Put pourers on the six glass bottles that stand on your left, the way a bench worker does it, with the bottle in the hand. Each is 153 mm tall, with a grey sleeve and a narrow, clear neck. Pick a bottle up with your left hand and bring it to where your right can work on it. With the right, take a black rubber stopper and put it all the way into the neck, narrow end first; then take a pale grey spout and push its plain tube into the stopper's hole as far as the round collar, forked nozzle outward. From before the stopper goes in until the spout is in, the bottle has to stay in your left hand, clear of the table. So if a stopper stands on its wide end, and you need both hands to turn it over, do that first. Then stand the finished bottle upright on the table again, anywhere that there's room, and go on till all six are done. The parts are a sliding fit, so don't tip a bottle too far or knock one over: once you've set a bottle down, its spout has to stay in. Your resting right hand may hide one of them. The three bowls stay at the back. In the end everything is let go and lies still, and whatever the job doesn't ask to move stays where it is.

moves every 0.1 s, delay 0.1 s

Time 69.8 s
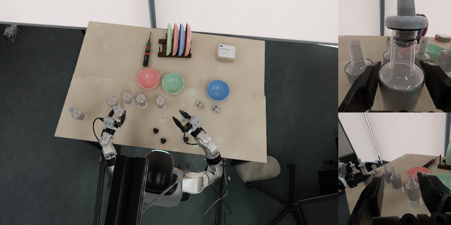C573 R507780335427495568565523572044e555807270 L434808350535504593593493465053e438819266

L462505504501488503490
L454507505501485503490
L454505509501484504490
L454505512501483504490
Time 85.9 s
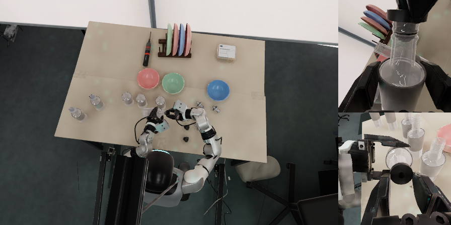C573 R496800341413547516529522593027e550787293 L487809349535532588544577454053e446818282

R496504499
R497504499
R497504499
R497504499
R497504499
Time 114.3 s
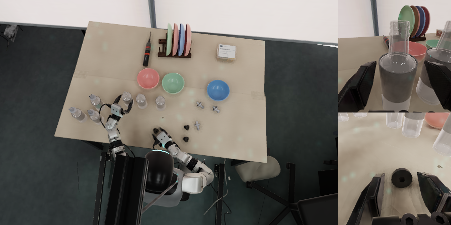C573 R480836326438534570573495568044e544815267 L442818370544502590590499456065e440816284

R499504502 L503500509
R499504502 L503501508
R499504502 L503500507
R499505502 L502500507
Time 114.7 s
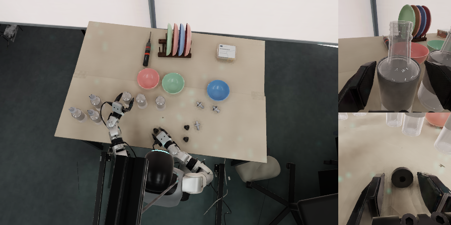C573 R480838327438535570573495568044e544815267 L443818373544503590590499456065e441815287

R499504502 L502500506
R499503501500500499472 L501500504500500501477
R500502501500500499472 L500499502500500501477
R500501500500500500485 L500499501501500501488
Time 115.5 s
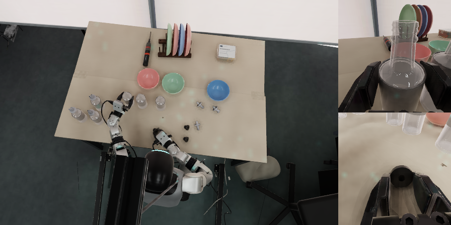C573 R479839327438535570573495568028e543816268 L443818375544503590590500456053e441814289

hold
hold
hold
R500495500 L500494499
R500490500 L500490499
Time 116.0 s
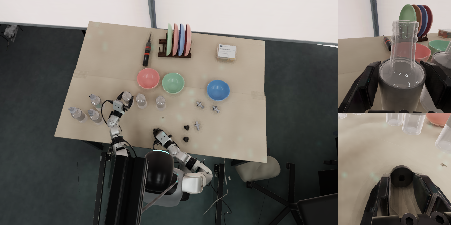C573 R479839327438535570573495568028e543815268 L443818375544503590590500456053e441814288

R503477500499499499490 L503479489501503503490
R507467502 L504470481502504505490
R510464500498497498490 L509467472502507507490
R512467499497496498490 L513469468502508507490
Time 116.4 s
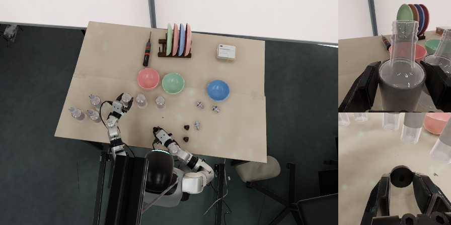C573 R480830328437535569572493569028e545814270 L444813371546507589589503454053e439815284

R513471499497496498490 L513473469502508507490
R517471498496494497490 L517478468502510509490
R521470498496492496490 L521481467502511511490
R518476498496493496490 L518487473502510509490
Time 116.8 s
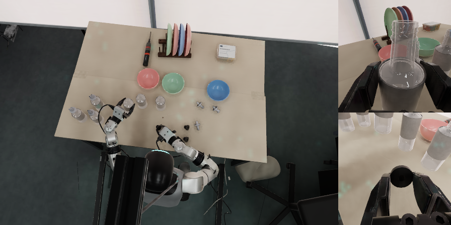C573 R485820328434540564567492573028e551808274 L449806360555512583582512444053e435816278

R520476498495492496490 L522492478502511510490
R524474499495490495490 L526498480501511511490
R522478500496492495490 L521500484501509510490
R520476501495491496490 L522504486501509510490
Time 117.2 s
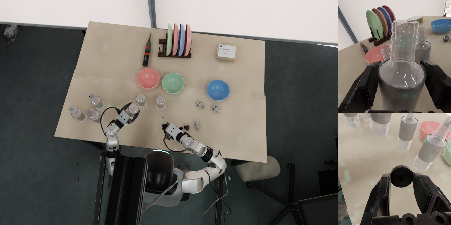C573 R493811327431547555558491581028e558799277 L458803352564519574571523433053e432815274

R523474504494490495490 L525507487501510512490
R522478505496493496490 L521507489500508510490
R520476505495493496490 L523507490500509511490
R522471507495491495490 L527508490500510512490
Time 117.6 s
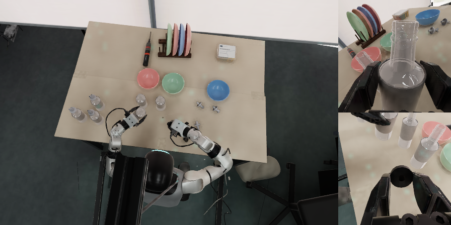C573 R499804327428554543547492588028e562788279 L467805347570527566559531425053e430814274

R520475510497494496490 L522506492501508510490
R519482510496495496490 L524506491501509511490
R518481510497494496490 L528507491501511513490
R515484512499497497490 L535506490501513515490
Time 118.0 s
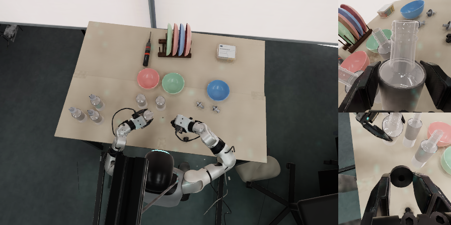C573 R504796329427560531535495593028e563779282 L477808344574538556543538418053e429812278

R509493509499499498490 L533506490500512514490
R505497507 L523505493499508510490
R502496507 L518505497499506508490
R500497506 L515504501500504507490
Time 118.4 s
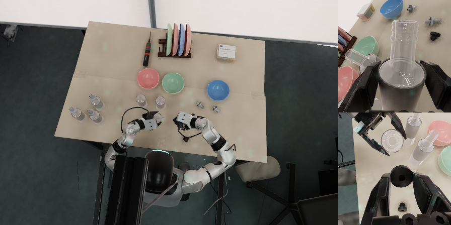C573 R506795330428564527532496595028e563776283 L489809340575549544523543413053e430808287

R499497506 L513503503501504506490
R500497506 L509504504500502505490
R501497506 L507503505500501504490
R502496506 L504500505
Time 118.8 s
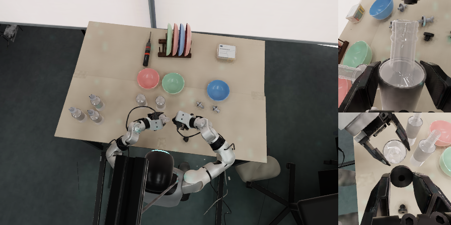C573 R505796331427564527531496595028e562777284 L495811339574555539513545412053e432806292

R503496505 L503500506501500502490
R502496505 L504499506501500501490
R502496505 L506498507501501501490
R502496506 L506498507501501501490
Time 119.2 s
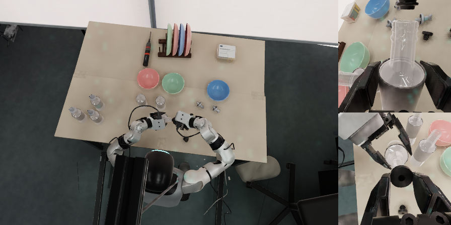C573 R505797331428564527531496595028e562777284 L497812339573558537509545411053e433805294

R502495506 L504498507
R503495505 L501497506
R503494505 L500496505
R504494505 L499495505502498499490
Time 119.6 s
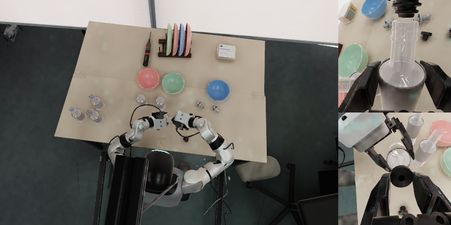C573 R504797331427564526531496595028e562777284 L498813340572560535507544410053e434805296

R504494505 L499495506502498499490
R503494504 L499494506502498498490
R502495503 L499495505
R501497501 L499497503
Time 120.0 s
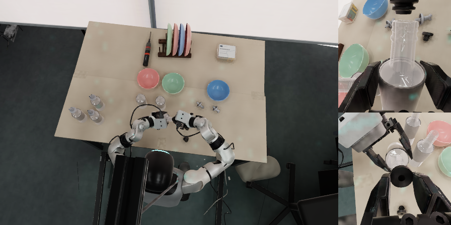C573 R505796332428563528532495594028e562777284 L498812340572559536508545411053e435805296

L499499502
hold
hold
hold
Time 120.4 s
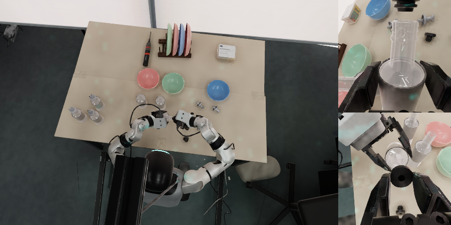C573 R505795333428563529533495594028e562777284 L498811341572558537509546411053e435805296

hold
R499501500501500501490
R497501499502500503490
R497501499
R497499499
R497500499
